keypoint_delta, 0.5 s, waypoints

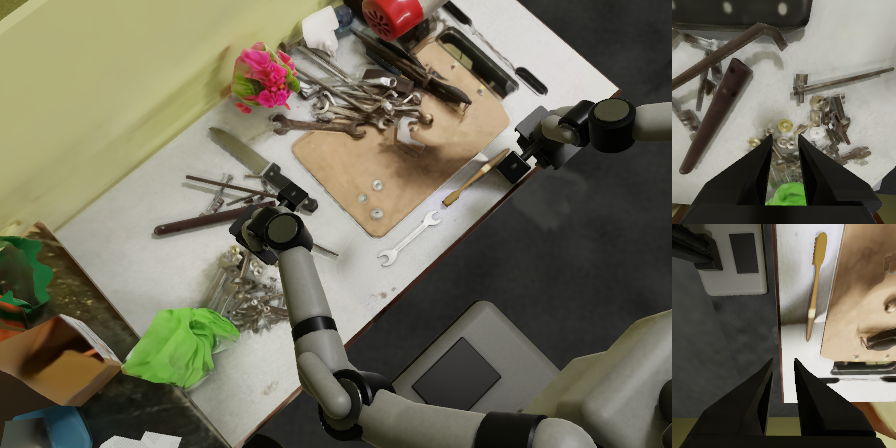R 363 1116 454, 0 100 0, -66 0 75, 24. L -134 1195 303, -1 100 0, 79 1 -62, 32. Camera 1238, 0 96 28, 100 0 0

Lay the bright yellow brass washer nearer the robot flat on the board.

R500500500503500496497500503 L498531501498500502505501497
